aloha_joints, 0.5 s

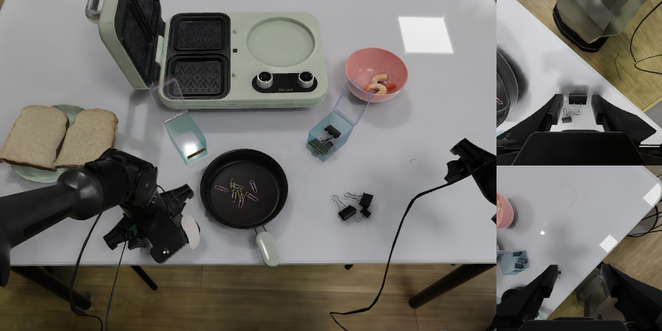R joints -12 72 -51 0 59 41, 248 -338 144, 22 -7 -97, -77 -63 -13, 70. L joints -29 98 -47 -3 43 118, 240 170 16, 0 1 -100, -61 79 1, 45. Camera 17 10 680, 47 0 -88, -1 -100 0
[-0.510, 1.717, -0.822, -0.044, 0.743, 2.060, 0.53, -0.212, 1.261, -0.892, -0.008, 1.032, 0.711, 0.83]

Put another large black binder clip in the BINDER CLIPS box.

[-0.510, 1.724, -0.814, -0.045, 0.725, 2.061, 0.23, -0.212, 1.261, -0.892, -0.008, 1.032, 0.711, 0.83]
